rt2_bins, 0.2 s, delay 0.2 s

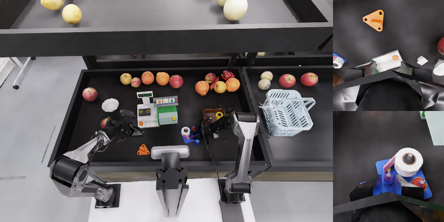R 326 -165 43, -4 70 -71, 100 4 -2, 25. L 299 178 193, 38 -14 -91, 35 94 0, 50. Camera -160 -4 1084, 54 0 -84, -3 -100 -2

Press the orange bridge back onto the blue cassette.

0 128 123 133 122 118 142 181 121 124 107 128 128 122 108
